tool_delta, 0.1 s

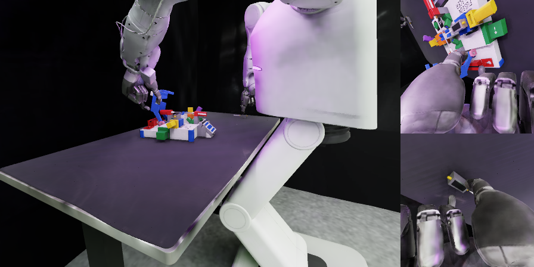R 275 209 1289, -8 100 2, -30 0 -95, 32, tips -40 -74 200, -36 -113 198, -18 -75 99, 1 -78 90, 19 -87 80. L -183 102 794, 48 83 29, -88 47 12, 35, tips -46 74 198, -44 118 199, -17 75 101, 3 76 93, 21 82 84. Camera 243, 0 26 97, 100 0 0

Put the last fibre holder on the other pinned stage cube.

R500501505500500500503t500499500i500501500 L500500500500500500501t500501500i500499500r500500500
